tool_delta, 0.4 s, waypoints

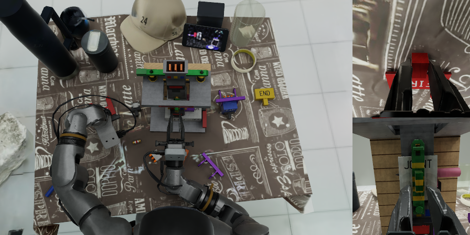R -15 715 203, 3 -24 97, 100 4 -3, 17. L -247 859 232, -8 98 17, -91 0 -42, 16. Camera 873, -2 96 27, 100 2 0

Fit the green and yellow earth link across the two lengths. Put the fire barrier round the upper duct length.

R533513495508509489543 L503494474501501503484
